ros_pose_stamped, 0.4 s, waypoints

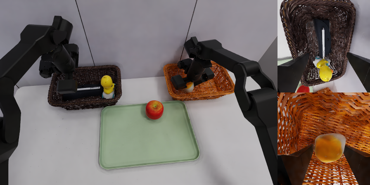R 523 -259 38, 9 2 -100, 25 -97 0, 62. L 525 225 165, 28 -2 -96, 96 -1 28, 85. Camera 54 25 667, 59 -6 -80, -11 -99 0
right_pose: {position: {x: 0.5233, y: -0.2587, z: 0.0375}, orientation: {x: -0.991, y: -0.128, z: -0.046, w: 0.004}}
right_gripper: {position: 0.0619}
left_pose: {position: {x: 0.5252, y: 0.2249, z: 0.1651}, orientation: {x: 0.706, y: 0.694, z: 0.094, w: 0.106}}
left_gripper: {position: 0.0850}

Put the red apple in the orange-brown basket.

right_pose: {position: {x: 0.5207, y: -0.2588, z: 0.0779}, orientation: {x: -0.989, y: -0.128, z: -0.066, w: 0.002}}
right_gripper: {position: 0.0622}
left_pose: {position: {x: 0.5253, y: 0.2251, z: 0.1648}, orientation: {x: 0.706, y: 0.694, z: 0.094, w: 0.106}}
left_gripper: {position: 0.0860}
